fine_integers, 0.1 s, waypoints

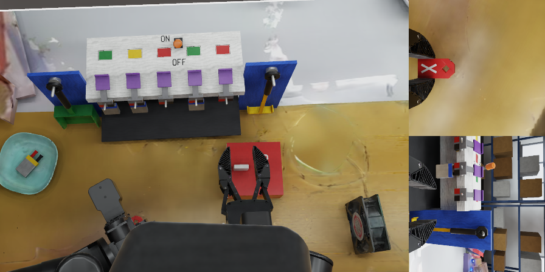R 310 -82 211, 98 1 -21, 1 -100 -1, 45. L 171 138 52, 16 1 -99, 45 -89 6, 29. Camera 96 1 1104, 27 -1 -96, -4 -100 0
30956,-8182,21146,-24393,12,-19642,4474,17107,13775,5235,30232,7267,2463,2904

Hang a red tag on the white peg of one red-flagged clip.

30949,-8182,21123,-24284,-56,-19668,4555,23012,12741,6513,29789,5861,6196,0
